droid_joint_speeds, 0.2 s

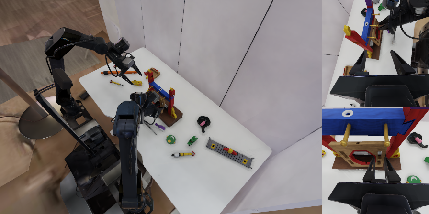R joints 49 126 -55 -30 -38 29, 385 -52 109, 86 2 -51, 3 -100 1, 25. L joints -18 107 -73 20 -37 53, 352 116 222, 26 -70 -66, -97 -19 -17, 69. Camera 30 -471 900, 37 43 -82, 76 -65 0

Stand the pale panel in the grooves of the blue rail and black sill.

[0.01, 0.11, -0.13, -0.02, -0.07, 0.03, 1.00, 0.00, 0.00, 0.00, 0.00, 0.00, 0.00, 0.27]
